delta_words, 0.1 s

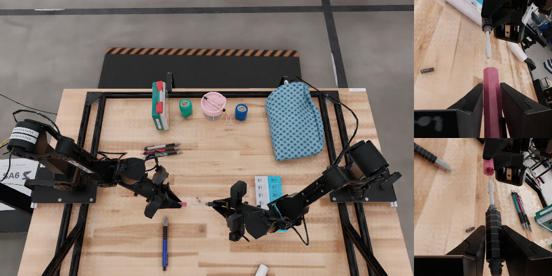R 19 955 220, -86 38 36, 1 -67 74, 13. L -103 954 223, 85 39 -35, -1 -66 -75, 13. Camera 1044, -1 90 43, 100 1 0

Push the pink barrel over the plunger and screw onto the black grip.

R left 2 down 1 close 13 L right 2 away 1 tipaway 0 close 13
